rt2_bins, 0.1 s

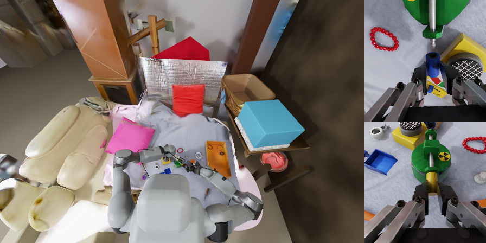R 467 -55 69, 44 58 -68, 80 -61 -1, 16. L 562 70 71, 36 7 -93, -77 59 -25, 20. Camera -60 -49 1330, 65 2 -76, 5 -100 2

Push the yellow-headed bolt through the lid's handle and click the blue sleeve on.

0 128 128 128 128 128 128 255 125 124 128 128 128 128 255
